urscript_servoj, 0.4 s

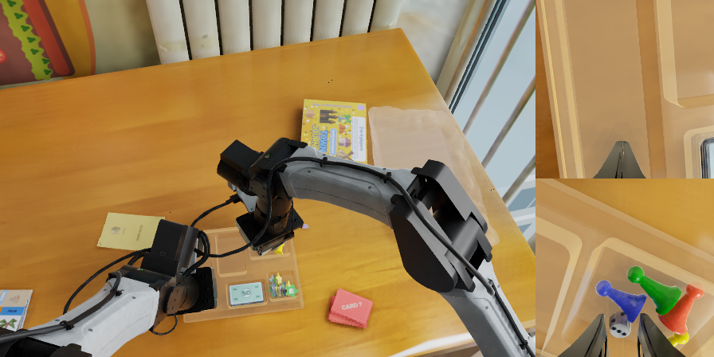R joints 38 135 110 -62 -7 21, 355 -9 20, -4 12 -99, 29 -95 -13, 21. L joints -29 98 48 -17 6 -21, 300 121 16, 29 -28 -92, -20 -95 23, 0. Camera -34 85 835, 54 -14 -83, -25 -97 0
servoj([0.6641, 2.3604, 1.9194, -1.0865, -0.1198, 0.3625]) # right
rq_move(201) # right
servoj([-0.5121, 1.7099, 0.8385, -0.2989, 0.1015, -0.3734]) # left
rq_move(255) # left

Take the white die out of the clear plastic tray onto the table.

servoj([0.6642, 2.3624, 1.9193, -1.0907, -0.1206, 0.3609]) # right
rq_move(245) # right
servoj([-0.5119, 1.7189, 0.8343, -0.3058, 0.0974, -0.3719]) # left
